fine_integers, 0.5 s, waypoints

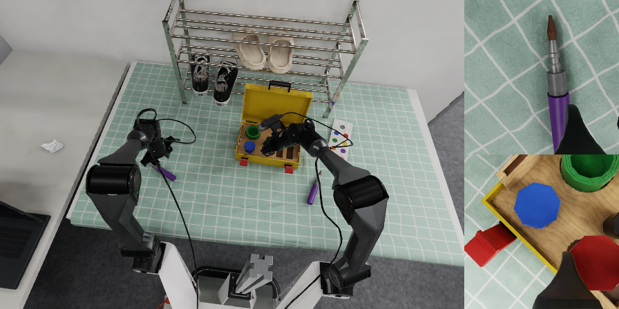R 410 -63 91, 29 30 -91, 66 -75 -3, 41. L 324 333 55, 7 3 -100, 82 -57 3, 37. Camera -117 40 910, 50 3 -87, 11 -99 3
40981,-6251,9122,-27193,-10238,-5796,4134,32385,33297,5541,-27839,-14509,-1166,3666

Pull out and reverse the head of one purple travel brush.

40883,-6315,8988,-27188,-10253,-5728,0,31188,36581,4886,-26748,-16294,-11,3554
